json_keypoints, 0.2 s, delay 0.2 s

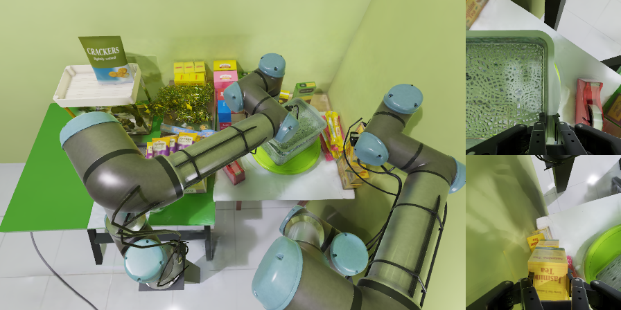R 326 -426 272, 11 -20 -97, 31 94 -16, 45. L 462 -86 223, 0 -1 -100, -54 84 0, 14. Camera -83 43 1013, 48 -1 -88, -3 -100 -1
{"right": {"points": [312.9, -401.9, 389.2, 316.4, -456.5, 277.5, 336.6, -395.4, 267.3]}, "left": {"points": [462.0, -85.3, 342.9, 452.7, -71.9, 222.9, 471.0, -100.1, 223.0]}}

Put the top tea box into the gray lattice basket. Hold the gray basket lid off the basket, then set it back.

{"right": {"points": [312.5, -401.2, 389.9, 317.7, -451.3, 277.5, 334.9, -399.4, 268.8]}, "left": {"points": [493.5, 33.1, 410.7, 487.9, 40.9, 290.7, 498.9, 24.0, 290.8]}}
